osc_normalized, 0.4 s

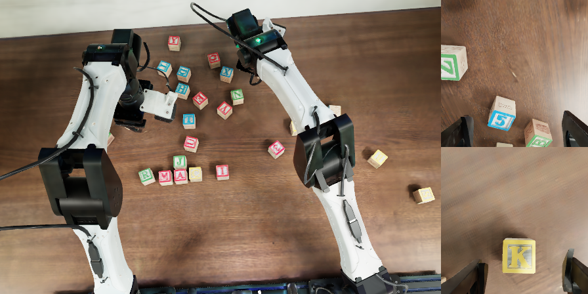R 568 -99 67, 43 -22 -88, -44 -90 1, 59. L 427 223 98, 0 4 -100, -99 16 1, 65. Camera 47 15 902, 34 2 -94, -5 -100 -4

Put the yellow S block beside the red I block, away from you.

[0.000, 0.000, 0.000, 0.000, 0.000, 0.000, -0.16, 0.011, 0.014, -0.010, 0.004, 0.019, -0.067, -0.29]
